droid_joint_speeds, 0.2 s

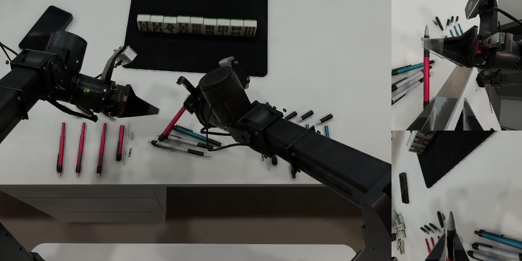R joints 41 102 66 -8 1 75, 367 8 104, 54 45 -71, -36 -64 -68, 10. L joints -11 102 73 -49 61 9, 317 89 162, -7 -89 -46, -39 -40 83, 29. Camera 0 1 850, 37 0 -93, 0 -100 0

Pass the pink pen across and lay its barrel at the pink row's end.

[0.03, -0.33, -0.65, 0.84, 0.01, 0.34, 1.00, -0.06, 0.00, -0.07, 0.17, -0.01, -0.12, 0.66]
